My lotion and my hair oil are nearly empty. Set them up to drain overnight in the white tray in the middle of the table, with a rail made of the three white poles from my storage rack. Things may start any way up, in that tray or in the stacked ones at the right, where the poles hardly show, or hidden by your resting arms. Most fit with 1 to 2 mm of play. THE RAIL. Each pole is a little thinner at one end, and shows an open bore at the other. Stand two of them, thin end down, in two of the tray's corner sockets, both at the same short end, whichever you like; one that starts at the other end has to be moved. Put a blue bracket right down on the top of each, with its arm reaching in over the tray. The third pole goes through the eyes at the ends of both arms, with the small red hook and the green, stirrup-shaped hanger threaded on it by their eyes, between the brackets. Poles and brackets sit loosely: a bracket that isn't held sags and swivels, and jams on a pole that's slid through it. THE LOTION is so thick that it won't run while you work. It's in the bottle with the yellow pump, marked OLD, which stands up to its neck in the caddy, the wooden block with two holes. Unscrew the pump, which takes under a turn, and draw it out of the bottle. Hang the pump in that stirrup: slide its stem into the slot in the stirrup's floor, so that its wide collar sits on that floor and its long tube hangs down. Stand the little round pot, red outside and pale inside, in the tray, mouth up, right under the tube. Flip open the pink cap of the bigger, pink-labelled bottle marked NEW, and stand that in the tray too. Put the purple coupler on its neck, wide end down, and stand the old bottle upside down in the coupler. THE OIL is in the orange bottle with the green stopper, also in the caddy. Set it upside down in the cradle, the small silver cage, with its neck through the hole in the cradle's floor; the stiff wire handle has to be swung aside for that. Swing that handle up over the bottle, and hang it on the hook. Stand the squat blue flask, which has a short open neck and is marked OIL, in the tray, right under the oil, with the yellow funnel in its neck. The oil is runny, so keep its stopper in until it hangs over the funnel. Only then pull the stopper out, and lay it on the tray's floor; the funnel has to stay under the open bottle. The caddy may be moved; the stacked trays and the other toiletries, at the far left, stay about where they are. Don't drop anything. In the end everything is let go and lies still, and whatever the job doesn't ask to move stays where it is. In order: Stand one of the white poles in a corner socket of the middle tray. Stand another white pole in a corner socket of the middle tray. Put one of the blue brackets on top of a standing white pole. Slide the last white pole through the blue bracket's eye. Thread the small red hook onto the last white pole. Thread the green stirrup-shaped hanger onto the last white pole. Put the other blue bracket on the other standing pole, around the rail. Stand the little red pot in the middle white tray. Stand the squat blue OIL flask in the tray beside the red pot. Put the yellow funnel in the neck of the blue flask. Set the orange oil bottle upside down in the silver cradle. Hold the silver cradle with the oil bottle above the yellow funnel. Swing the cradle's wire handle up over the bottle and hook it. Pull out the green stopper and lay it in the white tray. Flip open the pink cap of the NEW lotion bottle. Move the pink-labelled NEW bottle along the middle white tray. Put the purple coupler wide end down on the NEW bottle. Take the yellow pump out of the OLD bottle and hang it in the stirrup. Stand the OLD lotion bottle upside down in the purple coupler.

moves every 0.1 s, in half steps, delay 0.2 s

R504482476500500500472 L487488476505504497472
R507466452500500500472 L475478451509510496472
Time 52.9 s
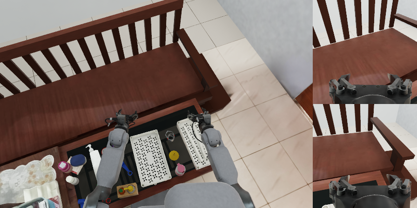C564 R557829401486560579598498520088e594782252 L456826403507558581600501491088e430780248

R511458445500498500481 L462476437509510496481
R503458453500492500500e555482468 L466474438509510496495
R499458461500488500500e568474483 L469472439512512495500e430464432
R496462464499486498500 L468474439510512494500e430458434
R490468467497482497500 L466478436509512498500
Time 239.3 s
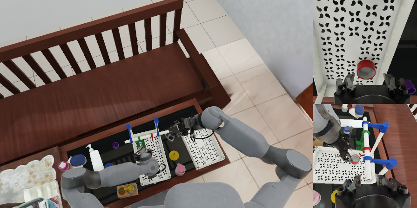C564 R515793351444583509476474594034e629727289 L473854338481586547408500462064e409753276

L439494463500492498494e457468473
L442494466500492498500e459466474
L439492465500492500500
L442492466500492500500
L441494461498490500500
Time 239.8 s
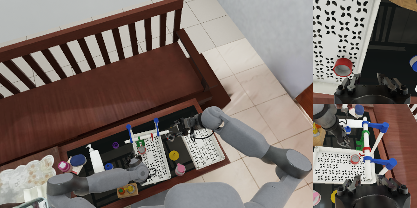C564 R515793351444583509476474594034e629727289 L457851329477586545411501454039e398746268

L443494464500490500500
L441494465500490500500
L441494463500492498500
L444494466500492498500
L466496477
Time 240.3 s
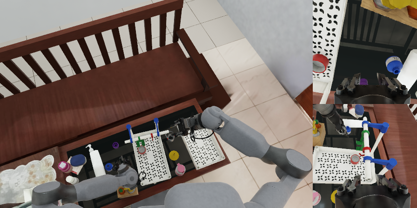C564 R515793351444583509476474594034e629727289 L441850320473586543415500447039e390739259

L477496484500496500500
L475496484500496500500
L471496483500494500500
L479496485e490492473
L486496488e492496475
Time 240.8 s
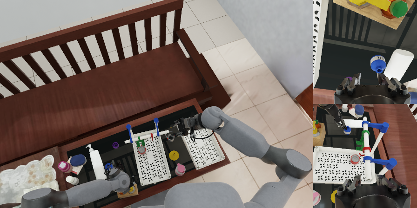C564 R515793351444583509476474594034e629727289 L430849314471586541419500442039e385733252

L490498491500498498500
L491498494
L491498494
L489496493500498500500
L491496494
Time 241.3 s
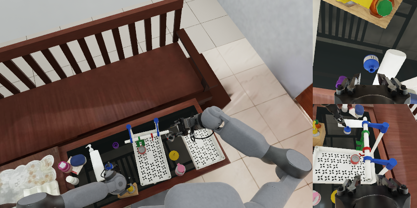C564 R515793351444583509476474594034e629727289 L427849312471586541419501441039e383731248

L497498495
hold
L504498499
L504498501
hold
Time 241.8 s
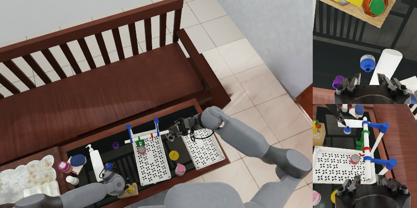C564 R515793351444583509476474594034e629727289 L425849311470586541420501440039e383731247

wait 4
L494518509
L488534516
L485534513
L487530509
L490526508
L490524506
L490520506498498501500
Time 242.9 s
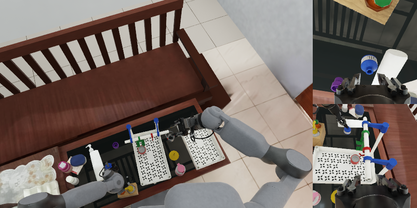C564 R515793351444583509476474594034e629727289 L423855315471586541420501440039e384733249

L495516505
L494514507e504514493
L494514507e503514488
L493516504
L495512503
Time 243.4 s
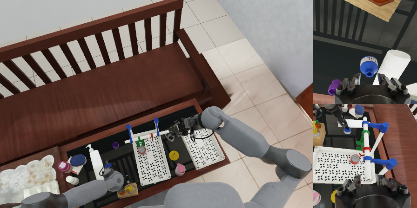C564 R515793351444583509476474594034e629727289 L422859316470587540420500440039e385736249

L496506501500500500461
L500502500500500500461
L498502500500500500474
L498502500500500500480
L498502500500500500480
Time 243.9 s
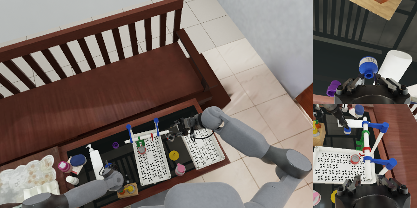C564 R515793351444583509476474594034e629727289 L422860317470586540420501440021e385736248

L500502500500500500480
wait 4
L501466496
L504432493
L524408485
L543406477502504499490
L562430490500510498490
L568452506500512498490
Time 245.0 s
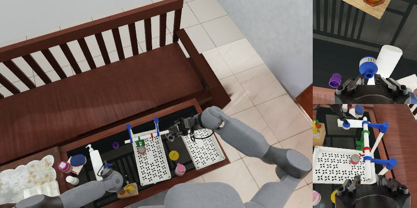C564 R515793351444583509476474594034e629727289 L423848313469586540421499439021e383731246

L558470514502510499490
L557482518502512499490
L566490524500514498490
L571490530500514498490
L568490533500514500490
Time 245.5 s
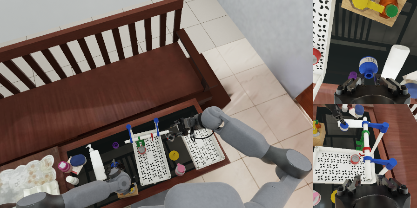C564 R515793351444583509476474594034e629727289 L437839315473586543415500447021e384733250

L566494532500516500490
L570494535502516499490
L540496522502510500490
L542496522502510500490
L553496527500512502490
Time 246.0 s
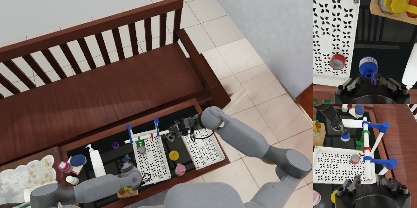C564 R515793351444583509476474594034e629727289 L454838322480587546409501458021e390741259

L570494533500516500490
L541494524502510500490
L540496522502508500490
L555496528500512500490
L570494533500516498490e537510552
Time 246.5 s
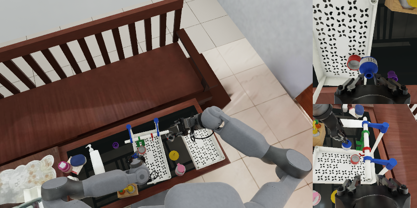C564 R515793351444583509476474594034e629727289 L467838328484587548405500468021e397746267

L539494524502510500490e522498538
L539498526501510502490
L552502531500512502490
L561500535500514500490
L552514539502512500490
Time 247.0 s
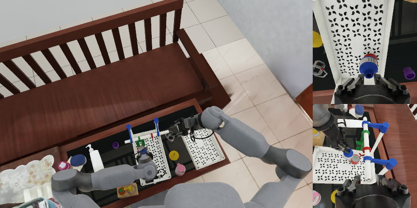C564 R515793351444583509476474594034e629727289 L481838334490587549402500479021e405749276

L543526541502510500490
L531524534500508500490e529498532
L509524529e519494525
L498526526
L495528519
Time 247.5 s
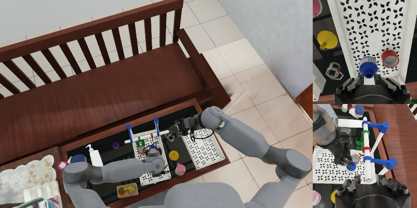C564 R515793351444583509476474594034e629727289 L491843343495587550401501488021e412751282

L498522516
L499518512
L498514510
L498512508
L501512506
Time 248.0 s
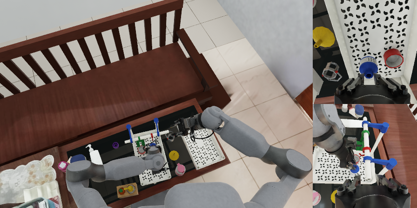C564 R515793351444583509476474594034e629727289 L491848346494587550401501487021e414752284

L501512506
L501512506
L499508504
Le504494509
Le502494509
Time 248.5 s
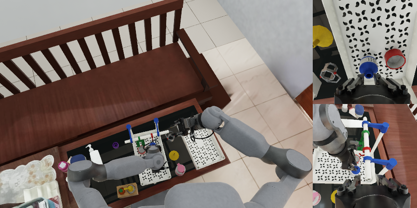C564 R515793351444583509476474594034e629727289 L490852348494587550401501487021e415752284

L501496504
L501494504
L501496504
L501496502
hold
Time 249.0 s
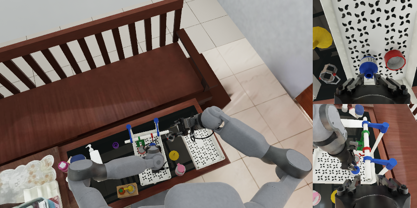C564 R515793351444583509476474594034e629727289 L490852348494587550401501487021e416752285

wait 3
L502508500
L500514500
L498518500
L497518497
L499518498
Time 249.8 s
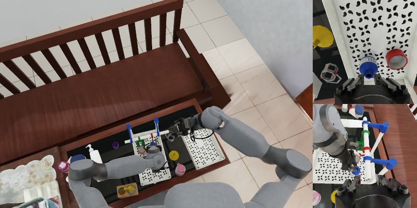C564 R515793351444583509476474594034e629727289 L491853349495586550401501488021e416752285

L497518497
L497516497
L497512497498500501518
L498506500498500501518
L498504500500500500515
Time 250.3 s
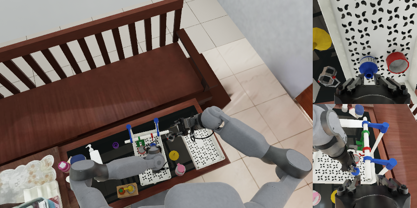C564 R515793351444583509476474594034e629727289 L491856348494587550401501488022e417753285

L496502499500500500505
L496502499
L496504499
L496502499
hold
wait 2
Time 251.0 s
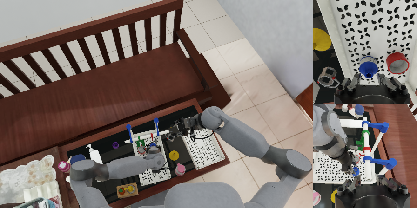C564 R515793351444583509476474594034e629727289 L490856348494587549401500488038e417753285

hold
L502486490
L502470482
L508452475
L509440473
R513472499 L530462478498510500492
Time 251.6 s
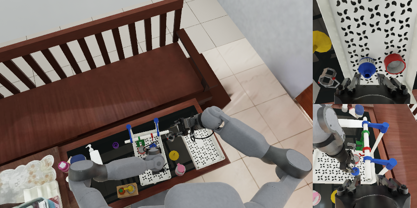C564 R515793351444583509476474594034e630727289 L490853345494587549401500487038e416753284

R525446498 L547488485492520500492
R524440502 L544500490492518500494
R521442497 L540502495494518501500
R524438495 L544504490491522502500
R522442501 L541502493493518502500e522486528
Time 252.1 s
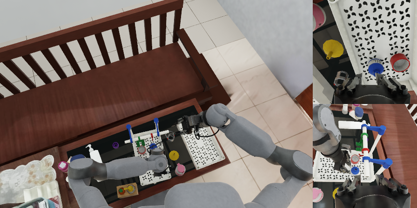C564 R520783350444583508476475594034e633723287 L499848340500590544400499501030e417750287

R523444499 L540502495494518501500e524486528
R526438496 L543502492491522502500
R523442499 L536502494491518502500
R510470500 L542502496491518502500
R500494500 L541504493493520502500
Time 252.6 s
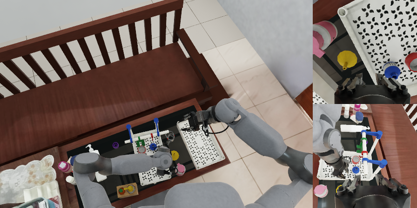C564 R526769349444583508476475594034e636717284 L509849337506593536402499517030e422748293

L538502495494518501500
L519502498496510501500
L516500502498508501500
L519500496498508501500
Re502488500 L519500498498508500500
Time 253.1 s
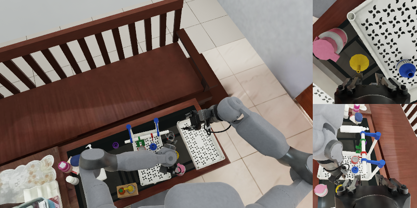C564 R527767349444583509476474594034e637716284 L517850335509595529405500531030e427748297

Re502486500 L515502499498508501500
R503498503 L512502501498506501500
L516500500498506500500
L515500499498508501500
L511500498498506501500
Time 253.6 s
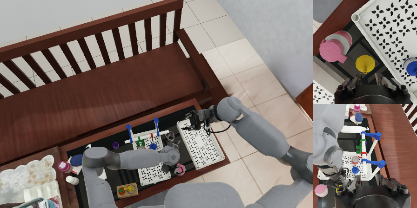C564 R526767349444583509476474594034e637715284 L522850333511596525407501538030e431747298

L508498502
hold
hold
hold
hold
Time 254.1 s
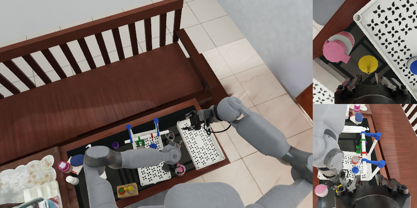C564 R527767349444583508476474594034e637715284 L523850333511596524408501540030e432747299

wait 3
L501522506
L504538509
L499538506
L501532504
L501528504
L501526502
L500522502
